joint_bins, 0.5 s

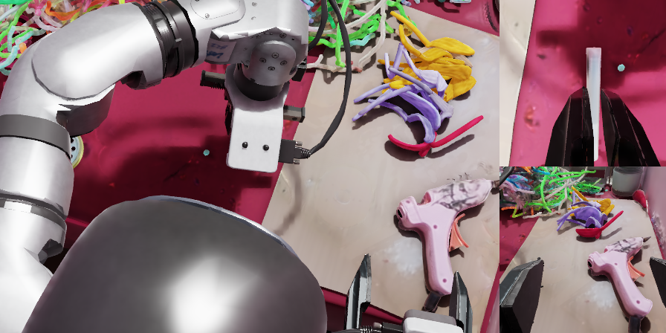R joints 52 -16 13 -44 7 -4 3, 163 -137 112, 94 17 -29, 18 -98 -2, 80. L joints -84 31 -89 35 -2 -34 -83, 255 72 43, -31 9 -95, -27 95 18, 9. Camera 64 -12 775, 21 8 -97, 35 -94 0

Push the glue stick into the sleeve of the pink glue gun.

92 133 127 123 117 181 111 8 114 132 108 95 85 223 140 0
